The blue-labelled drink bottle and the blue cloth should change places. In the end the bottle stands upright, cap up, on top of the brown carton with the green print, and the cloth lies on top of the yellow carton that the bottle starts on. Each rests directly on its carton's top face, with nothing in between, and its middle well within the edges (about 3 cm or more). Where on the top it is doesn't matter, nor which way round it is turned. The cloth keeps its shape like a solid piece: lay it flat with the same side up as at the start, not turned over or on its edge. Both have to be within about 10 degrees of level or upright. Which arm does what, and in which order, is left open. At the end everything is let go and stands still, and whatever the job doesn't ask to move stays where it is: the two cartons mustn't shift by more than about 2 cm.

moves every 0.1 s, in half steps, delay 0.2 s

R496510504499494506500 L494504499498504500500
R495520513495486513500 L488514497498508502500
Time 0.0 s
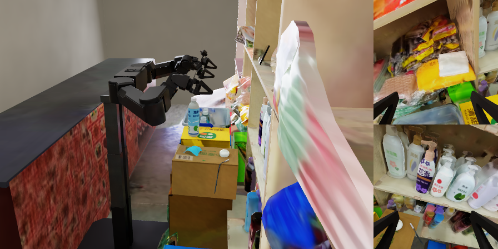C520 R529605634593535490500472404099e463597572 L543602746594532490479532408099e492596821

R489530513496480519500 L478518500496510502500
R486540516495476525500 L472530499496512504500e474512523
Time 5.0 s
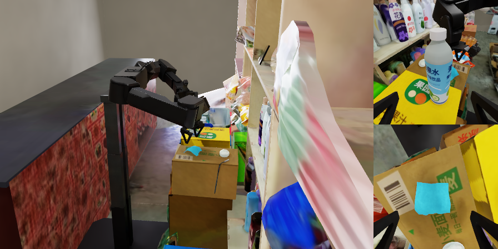C520 R507680672492600506553499585099e499611603 L505646729531525409405502468099e461607839

L496514498
L498510498
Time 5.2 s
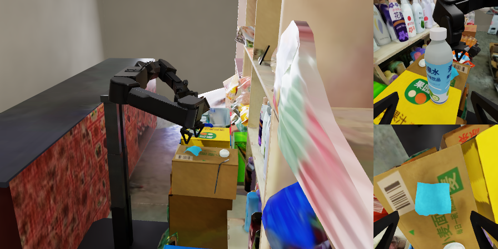C520 R507680672492600506552499585099e499611603 L505647729531526409405502468099e461607839

L498506498
hold
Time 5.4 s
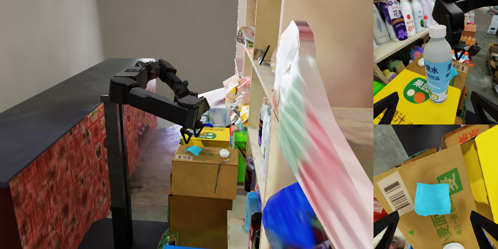C520 R507680672492600505552499585099e499611603 L505648729531526409405501468099e461607839

hold
hold
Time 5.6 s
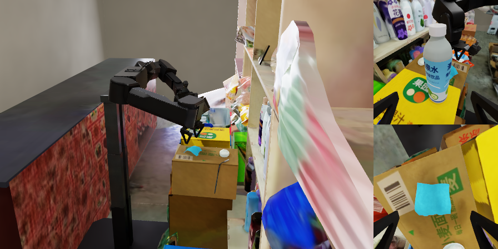C520 R507680672492600505552499585099e499610603 L505648729531526409405501468099e461607839

hold
hold
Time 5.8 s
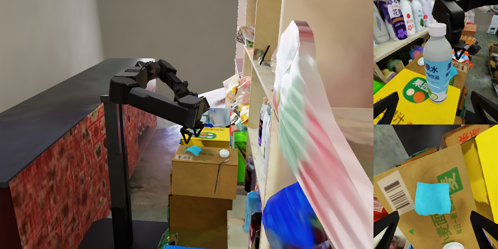C520 R507680672493600505552499585099e499611603 L505648729531526409405501468099e462608839

R504530496 L507510473
R505560491498498500500 L514518446
R496560496501500506500 L504514445496506500500
R494562497503500508500 L505512453
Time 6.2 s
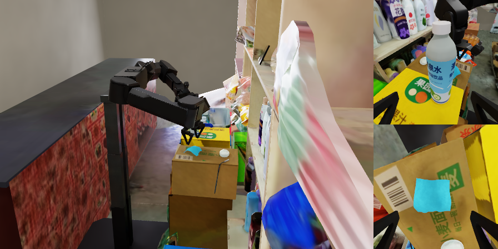C520 R509683671496600504550499586099e499615603 L507650724532526409406501467099e467612837

R506554497e492540499 L516518460
R500556498503504506500e494530501 L511516452
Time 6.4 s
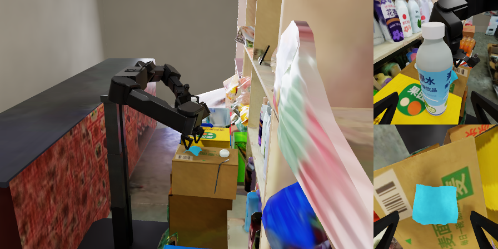C520 R509689670495600503548500588099e498621603 L508651720531526409405501468099e473616834

R495536491 L503510470
R496518500 L506510483
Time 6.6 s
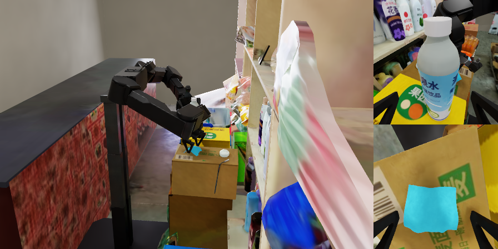C520 R509694670493600504549500587099e497624603 L509653714531525408405501469099e477619831

R494510503e506482503 L512510485
R496508500e509470505 L507508477
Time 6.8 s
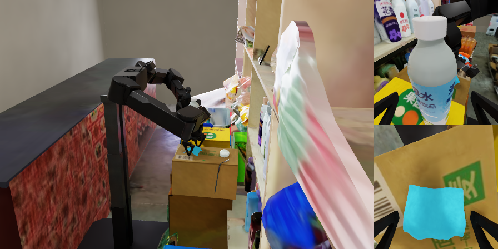C520 R509695670493600504549500587099e498624604 L509654713531525408405501468099e479622830

R499506494 L506508481
R495506494 L507508487
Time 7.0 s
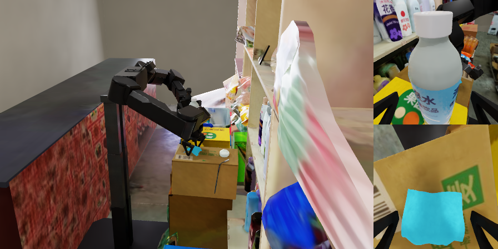C520 R509696670491599505550500587099e498622604 L510654710530525408405501469099e481623828

R494506501e507472505 L507508487
R494506499e511462509 L505506487
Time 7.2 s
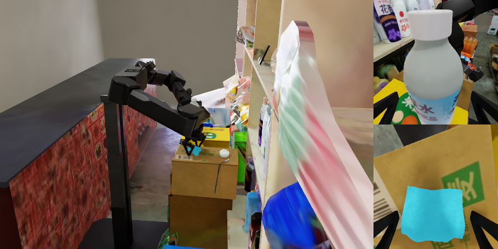C520 R509696670493600504550500587099e499620604 L510655709531525408405501469099e483625827

R494504497 L505506487
R496502496 L505506491
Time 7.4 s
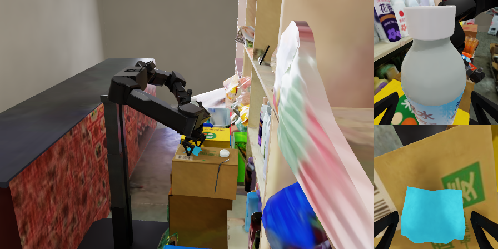C520 R509696670492600505550500586099e499618605 L511655707530525408405501469099e484626826

R496502500 L504504496
R496502500e507474507 L502502500
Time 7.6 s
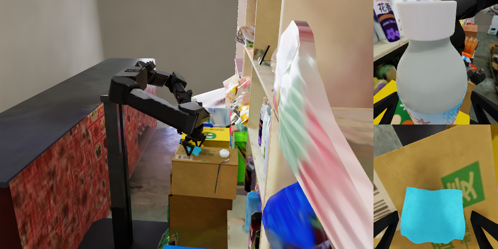C520 R509696670492600505550500586099e500617605 L511656706530525408405501469099e485627825

Re507476507
R496502496
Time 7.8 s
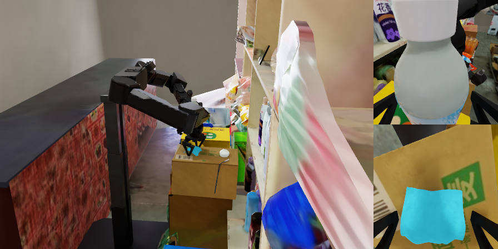C520 R509696670492600505550500586099e500616605 L511656706531525408405501469099e485627825

hold
hold
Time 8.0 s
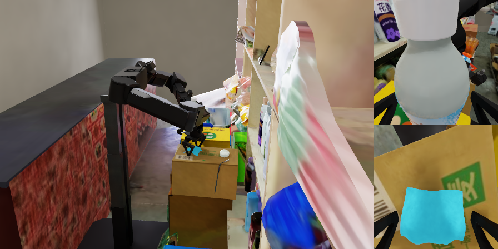C520 R509696670493600505550500587099e500615606 L511656706531525408405501469099e485627825

R498500498500500500461 L502502500498500500460
R498500498500500500461 L502502502498500500460
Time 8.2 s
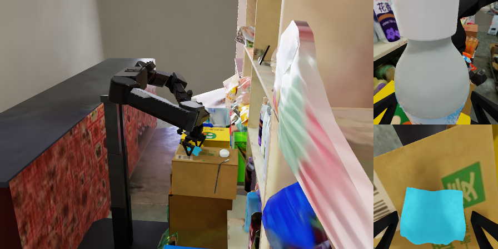C520 R509696670493600505550500587099e500615606 L511656706531525408405501469099e485627825

R496506496500502502475 L502502502500500500465
R498504498500502502494 L500500500500500500486
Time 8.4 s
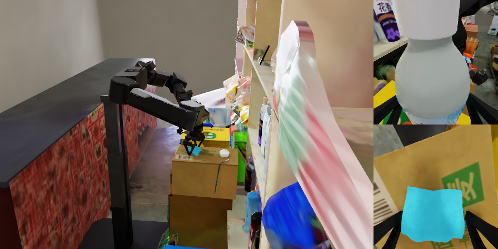C520 R509696670493600504549500587067e500614606 L512656706531525408405501468063e485627825

R498504496498502502494 L502498500500500500489
R500504498500502500494 L500498500500500500489
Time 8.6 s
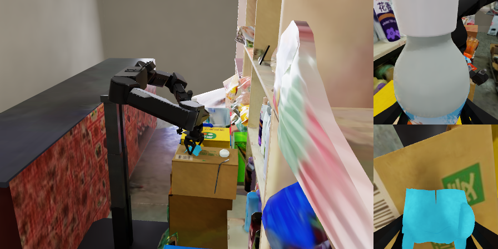C520 R509696670493600505549500587066e500615606 L511656706531525408405501469061e485627825

R500502498500502502504 L500498500500500500489
R498486496 L500486500
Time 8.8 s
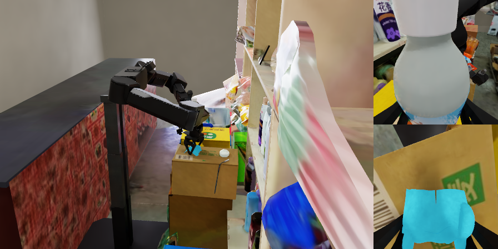C520 R509696670493600505549500587066e500614606 L511656706531525408405501469061e485627825

R500470498 L500474500
R502432498 L500450500
R510396501e498388502 L498428500
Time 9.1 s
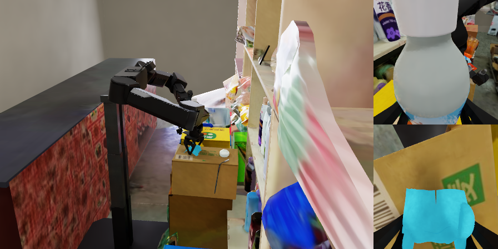C520 R507695670490599505550501586066e501613606 L512656706531526408405500468061e485627825

R520420500501500490500e498406502 L496434496495502494490
R518464496499500490500 L498442496493502489490
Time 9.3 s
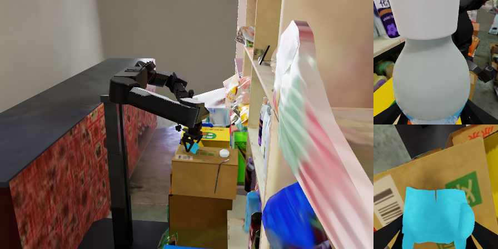C520 R507687670489599505550502586066e501605606 L512655706530531410405496468061e486626825

R494500501 L500460502495500491490
R492500503 L500464502495500491490
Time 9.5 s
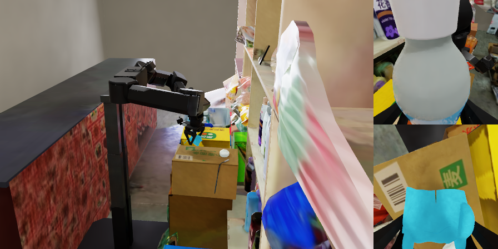C520 R510682670493600504550500586066e501599606 L511652706529529409405497468061e486625825

R498496504 L500464500495500493490
R498496504 L500464500495500493490
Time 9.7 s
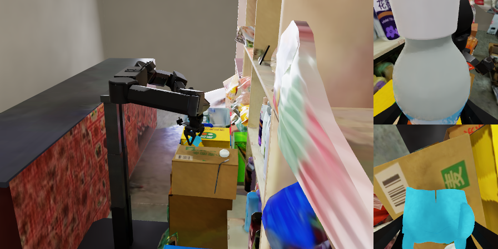C520 R509682669493600503550501587066e501599606 L511652706530529409405497468061e486625825

R500496502 L500470500495502493490
R500496502 L500484502
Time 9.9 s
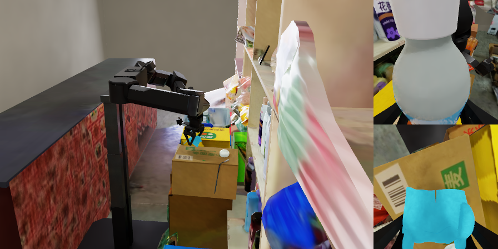C520 R509682670493600504550501587066e501599606 L511650706530527409405498468061e486624825

L502496502
hold
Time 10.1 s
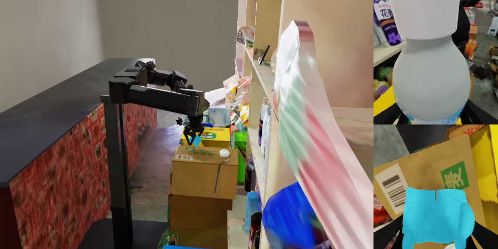C520 R509682670493600504550500587066e501599606 L511648706531526408405499468061e485624825

hold
hold
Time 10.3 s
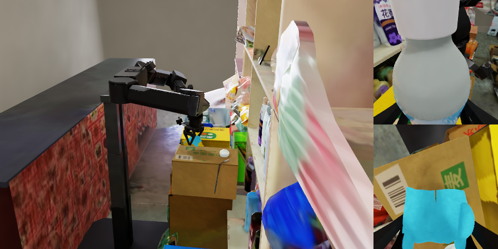C520 R509682670492600504550500586066e501599607 L511648706531526408405499468061e485623826

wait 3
R517488522 L495494527
R531476543 L492492553
R553472558 L499494579504494500490
R564474563 L501496578504494500490
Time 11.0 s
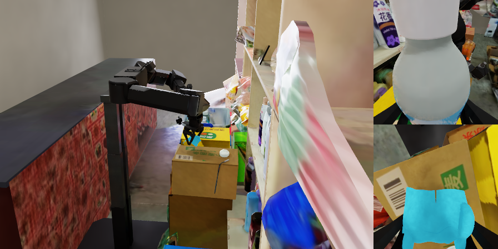C520 R509681673490599505550501586066e502598610 L509647710528524407404499471061e481620829

R561480561e527464575 L496494575
R545486541e516464556 L504498552
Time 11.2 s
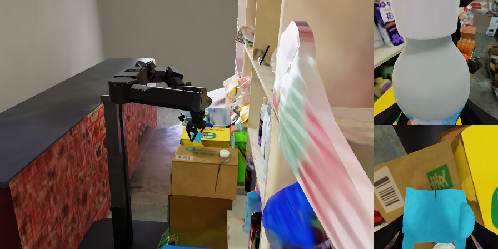C520 R514679679491600505549500587066e505596616 L508646717529525408405500470061e473615834

R552488534495500493500 L511502557504492502490
R555496542 L503498564
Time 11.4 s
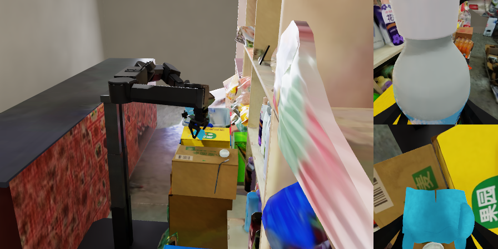C520 R517677685490599506549500587066e507594621 L507645723529526408405501470061e467611837

R561500561 L503498582502494502490
R542498550e513484563 L515502563504490500490
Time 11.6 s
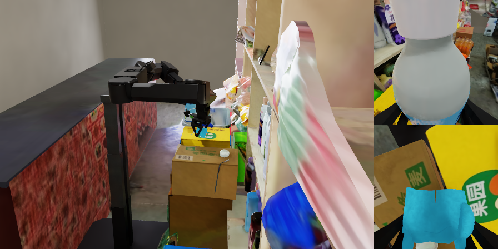C520 R521676688491599505550501587066e509592627 L505643727527524407404500472061e461607839

R541506544e509484561 L522508532504490502490
R553504538495500494500 L513506511
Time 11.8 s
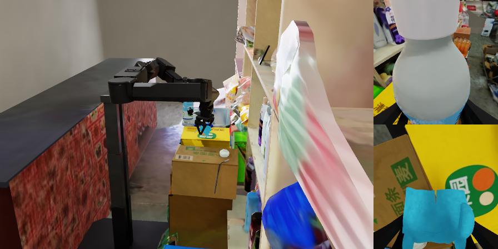C520 R524676695490599507550499587066e510592633 L505643734529525408405500470061e456603840

R563496555497504492500 L509504505
R543498545e505488564 L509506505
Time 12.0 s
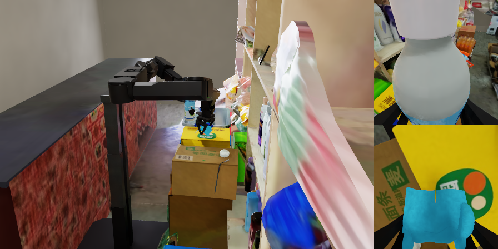C520 R528677698490599505549500587066e511591639 L506643735530526408405501469061e454602841

R533516526e503494548 L511506505
R529526505495500494500 L509506505
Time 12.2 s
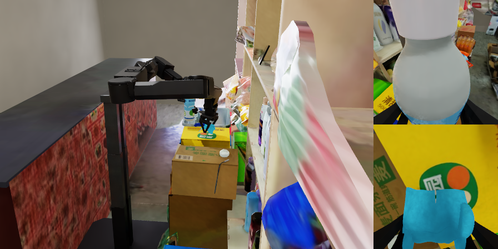C520 R530677704490599507550499587066e512591644 L506643735530526408405501469061e454602841

R525526507 L506506503
R515528510 L504504504
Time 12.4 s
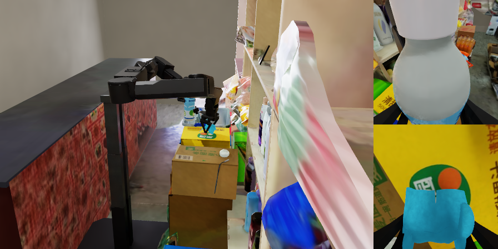C520 R533679704492600506549499587066e512591647 L506643735530526408405500469061e454602841

R507530511 L502504502
R507526507e501506526
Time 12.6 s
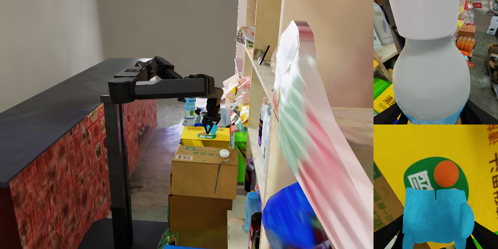C520 R534681705492600506550499587066e512592649 L506643735531526408405500468061e454602841

R511520507e501502524
R512516503
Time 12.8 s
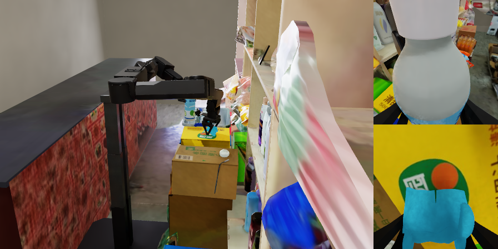C520 R534683706491599507550498587066e513594650 L507643736531526409405500468061e454602841

R517514506
R513516507
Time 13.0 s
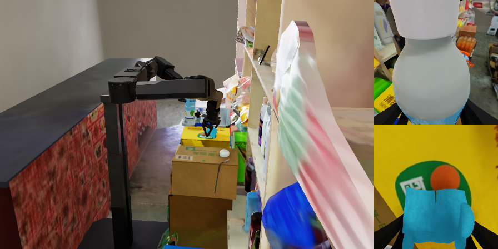C520 R534685706491599506550499587066e513594652 L507643736531526409405500468061e454602841

R507514505
R504512502
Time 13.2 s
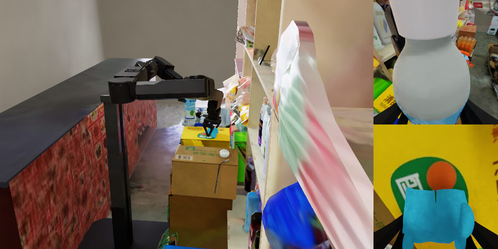C520 R536685707492600506550499587066e513594652 L507643736531526409405500468061e454602841

R506508501
R506508501
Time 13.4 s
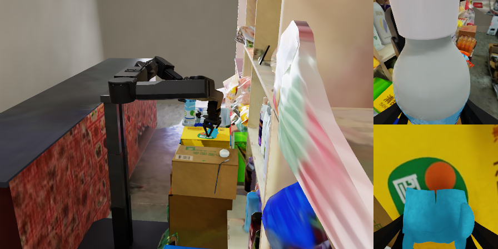C520 R535685707492599506550499587066e513595652 L507643736531526409405500468061e454602841

R506508501
R506508501
R502506502
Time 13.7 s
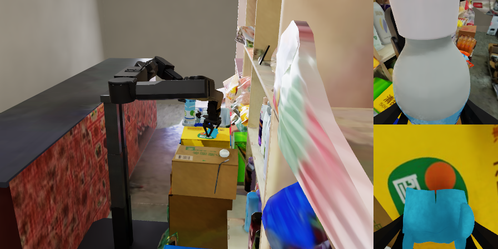C520 R536686707492600506550499587066e513595653 L507643735531526409405500468061e454602841

hold
hold
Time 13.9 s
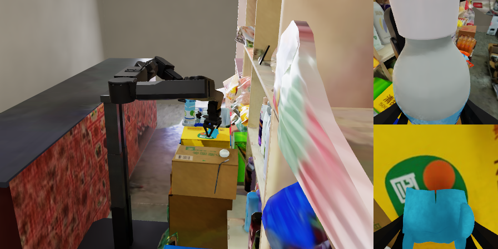C520 R536686707492600505550499587066e513595653 L507643735531526409405500468061e454602841

hold
hold
